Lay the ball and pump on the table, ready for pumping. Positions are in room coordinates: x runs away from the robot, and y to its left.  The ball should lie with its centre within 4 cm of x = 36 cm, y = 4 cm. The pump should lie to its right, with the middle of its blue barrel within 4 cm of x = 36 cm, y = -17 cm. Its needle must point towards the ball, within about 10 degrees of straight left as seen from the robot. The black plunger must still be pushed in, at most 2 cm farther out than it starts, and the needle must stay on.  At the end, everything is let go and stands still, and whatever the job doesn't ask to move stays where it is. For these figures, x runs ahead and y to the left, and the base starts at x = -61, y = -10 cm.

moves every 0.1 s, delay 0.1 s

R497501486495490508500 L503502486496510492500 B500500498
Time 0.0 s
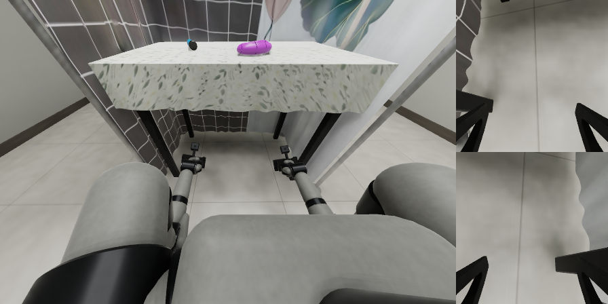C547 R587661381513567573597478503089e579604264 L447657383486566574598521500089e456603265

R493503471491480516500 L506506470491520484500
R499505453486480512500 L501509451486521488500
R498510441482482506500 L501513439483519495500
R489509438484486501500 L509512437484515500500
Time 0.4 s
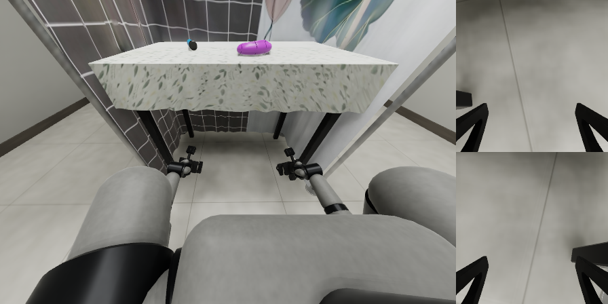C547 R585661369485577563596496528089e589601257 L449658370515575564597503475089e446601257

R491507439487490497500 L507512437486510504500
R490509438487492496500 L509512437487509505500
R491510437487492495500 L509513436486509505500
R491507439488491495500 L509512437487509506500
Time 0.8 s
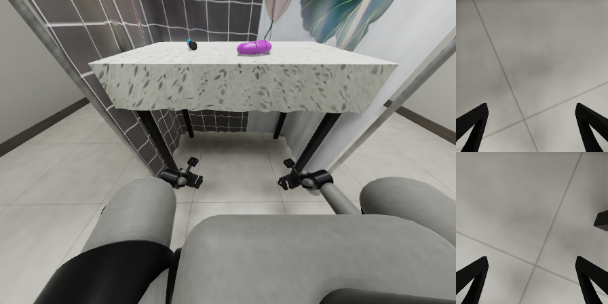C547 R582663349480586547592499540089e598598246 L453661349519585548592501461089e437598245

R491507439488492495500 L509511438488509506500
R492507445489493495500 L507510444489508505500
R491506452491494496500 L505509451490507505500
R495504466493495497500 L503506466493505504500
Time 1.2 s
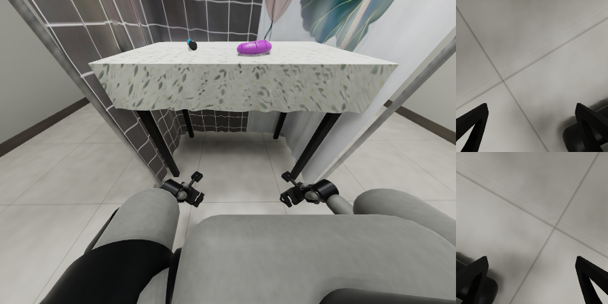C547 R578665324483594530586499551089e604593235 L457665323517594529586500449089e430593235

R497503476495497497500 L503504476496503503500
R498501487497498498500 L500502488498501502500
R497500494e504496499 L500502494e495495500
R499501496 L498501498e495495502
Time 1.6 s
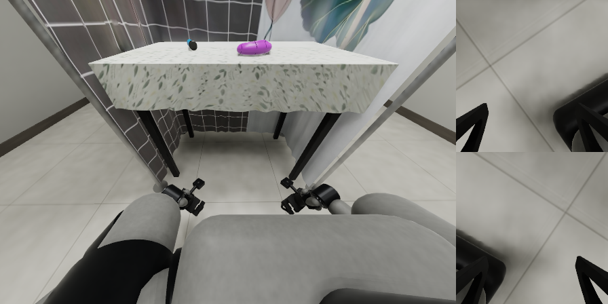C547 R578666317485596524584499554089e606591232 L458666315516596523584499446089e428591232

R499500497 L498500499
R499500498 L497501499
R499500498 L498502499
hold
L498501500
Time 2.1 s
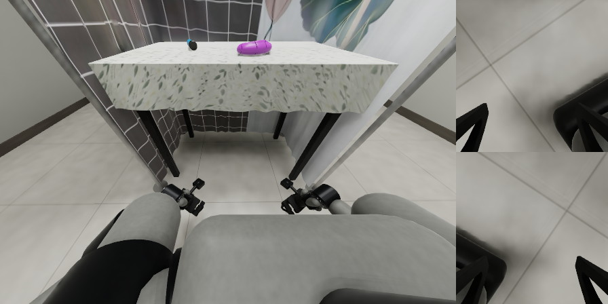C547 R578666316485596523584499555089e607590232 L458666315515596523584500446089e427590232

hold
hold
R499493500e499493498 L500493500e499492500
R499486500e499487498 L500486500e499485500
R499481499e500481499 L501480500e499480500
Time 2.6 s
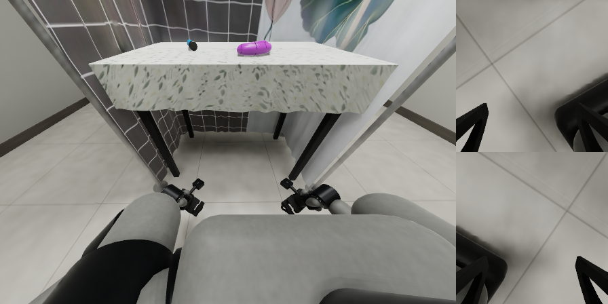C547 R577666316485596523584500555089e607590232 L457666315515596523584500446089e427590232

R501479500e500479499 L501477501e500478500
R501480500e498478499 L500478502e501478499
R502480499e498476498 L500477501e502476499
R501479499e499476499 L501477500e501476499
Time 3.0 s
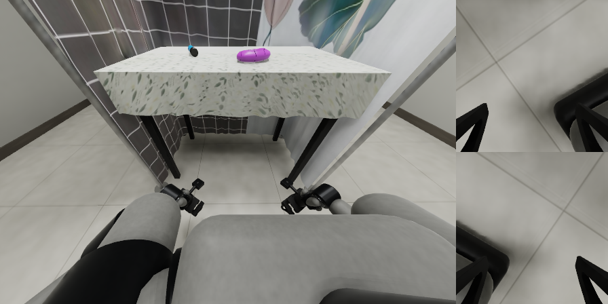C547 R577665316486596523583499555089e607590232 L457666315513596523584501446089e427589232

R500479500e499477499 L503477500e501478499
R500480500e499478499 L503478500e501479499
R500480500e499479499 L503478500e501479500
R500480500e499479499 L503478499e500479500
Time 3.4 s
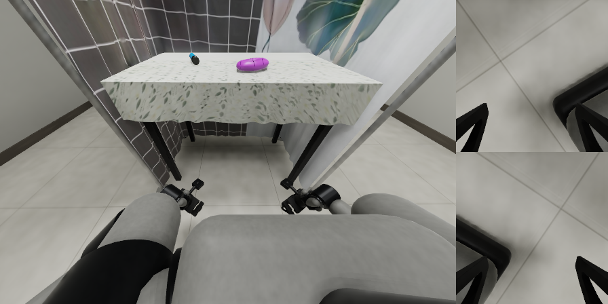C547 R577666316486596523584499555089e607590232 L457666315514596523584501446089e427589232

R500480501e498478499 L503478500e502478499
R501479500e498476499 L500477501e502476499
R501479500e499476499 L501477500e501476500
R500479501e499477499 L501478500e501478500
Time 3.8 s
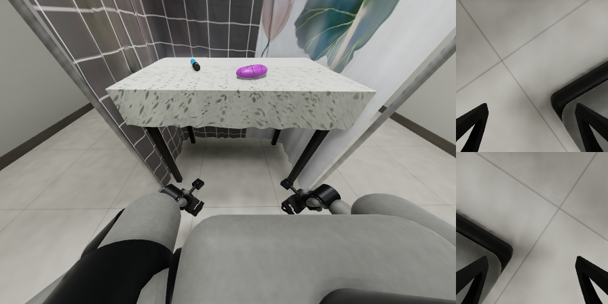C547 R577666315486596523584499555089e607590232 L457666315514596523584501446089e427589232

R500479501e499478499 L502478500e501479500
R500479501e500479499 L502478500e501479500
R500479501e500479499 L502478500e501479500
R500480501e498478499 L502478501e502479499
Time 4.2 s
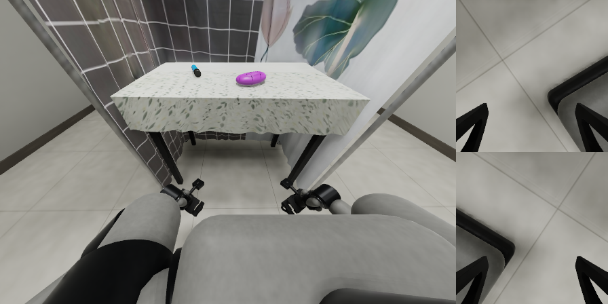C547 R577665316485596523584500555089e607590232 L458666315515596523584500446089e427589232

R501479500e498476499 L500477501e502476499
R502479500e499476499 L502477499e501476499
R501478501e500477499 L503478499e501478499
R501479501e500478499 L503478500e501479500
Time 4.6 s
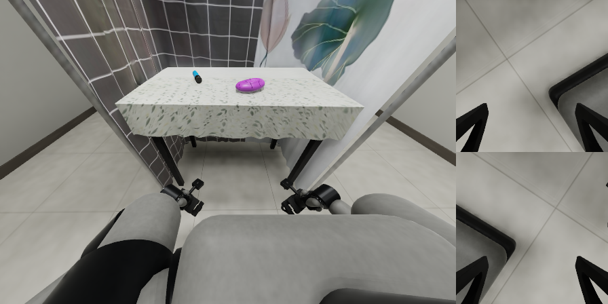C547 R577666315486596523583499555089e607590232 L457666315513596523584502446089e427589232

R501480501e500479499 L503478500e501479500
R501480501e500479499 L503479500e501479500
R500480501e498478499 L502478501e502479499
R501479500e498476499 L500477501e502476499
